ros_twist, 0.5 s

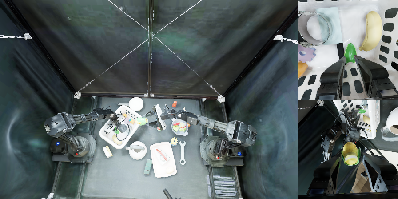R 123 18 283, 1 85 -52, -69 -37 -62, 42. L 136 236 42, -18 -5 -98, -82 56 12, 18. Camera -228 1 1248, 45 0 -89, 2 -100 1

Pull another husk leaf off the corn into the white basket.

right_twist: {linear: {x: 0.000, y: 0.000, z: 0.000}, angular: {x: 0.00, y: 0.00, z: 0.00}}
right_gripper: {position: 0.000}
left_twist: {linear: {x: -0.002, y: -0.020, z: 0.209}, angular: {x: -0.14, y: 0.02, z: 0.07}}
left_gripper: {position: 0.045}
